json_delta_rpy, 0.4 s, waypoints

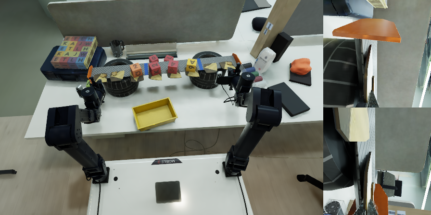R 485 -369 160, 99 7 -15, 15 0 99, 0. L 446 325 157, 99 5 -14, 14 1 99, 0. Camera -197 9 858, 55 0 -84, -4 -100 -3

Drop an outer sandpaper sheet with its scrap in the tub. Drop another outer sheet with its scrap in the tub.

{"right": {"position": {"x": -74.7, "y": 106.4, "z": 24.6}, "rotation": {"roll": -2.5, "pitch": 3.1, "yaw": 26.7}}, "left": {"position": {"x": -104.1, "y": -82.3, "z": 10.7}, "rotation": {"roll": 1.3, "pitch": 5.3, "yaw": -26.0}}}
